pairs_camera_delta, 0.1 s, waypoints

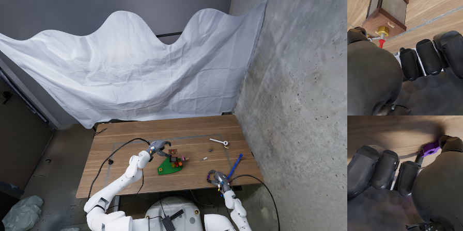R 283 496 1290, -43 42 80, -43 69 -59, 36, tips -71 -143 220, -71 -190 222, -31 -144 124, -10 -148 121, 4 -149 111. L -36 262 1169, 52 56 64, -8 -72 69, 74, tips -62 120 229, -62 208 230, -23 143 133, -4 147 129, 11 154 118. Camera 1311, -3 -66 -75

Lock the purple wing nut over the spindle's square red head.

R: position x=-11 y=-31 z=-29 rotation rx=-0.3 ry=+0.6 rz=-0.2 grip=-36 middle middle_x=+0 middle_y=+0 middle_z=+0 ring ring_x=+0 ring_y=+0 ring_z=+0 little little_x=+0 little_y=+0 little_z=+0 | L: position x=-5 y=+2 z=-13 rotation rx=+2.7 ry=+6.4 rz=-11.0 grip=+2 thumb thumb_x=+0 thumb_y=+0 thumb_z=+0 index index_x=+0 index_y=+0 index_z=+0 middle middle_x=+0 middle_y=+0 middle_z=+0 little little_x=+0 little_y=+0 little_z=+0
